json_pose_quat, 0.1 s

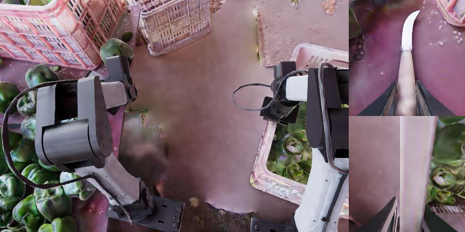R 371 -140 264, 10 1 -99, -14 -99 -2, 26. L 309 413 378, 18 71 -68, 97 -23 1, 26. Camera 2 2 1062, 37 22 -90, 21 -97 -15
{"right": {"position": [0.371, -0.140, 0.264], "rotation": [0.007, -0.996, 0.072, -0.052], "gripper": 0.026}, "left": {"position": [0.309, 0.413, 0.378], "rotation": [0.243, -0.718, -0.571, -0.316], "gripper": 0.026}}

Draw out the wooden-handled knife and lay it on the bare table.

{"right": {"position": [0.362, -0.143, 0.254], "rotation": [-0.001, -0.996, 0.085, -0.034], "gripper": 0.062}, "left": {"position": [0.307, 0.410, 0.372], "rotation": [0.237, -0.734, -0.565, -0.292], "gripper": 0.050}}
